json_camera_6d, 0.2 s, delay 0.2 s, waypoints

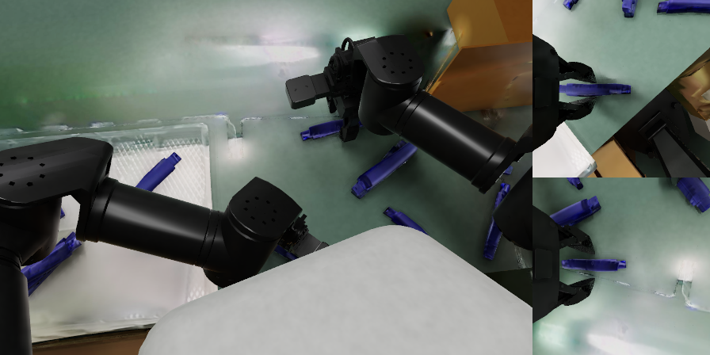R 159 -120 928, -1 29 96, -27 -92 28, 59. L 9 127 853, 0 30 95, -61 76 -24, 34. Camera 869, 0 -30 -95
{"right": {"position": [0.159, -0.120, 0.928], "rotation": [-0.962, 0.259, -0.089, -0.274, -0.920, 0.279], "gripper": 0.059}, "left": {"position": [0.009, 0.127, 0.853], "rotation": [0.795, 0.578, -0.185, -0.607, 0.759, -0.236], "gripper": 0.034}}

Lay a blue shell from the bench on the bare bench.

{"right": {"position": [0.161, -0.117, 0.931], "rotation": [-0.963, 0.256, -0.086, -0.270, -0.920, 0.283], "gripper": 0.000}, "left": {"position": [0.009, 0.128, 0.854], "rotation": [0.788, 0.586, -0.189, -0.616, 0.752, -0.235], "gripper": 0.053}}
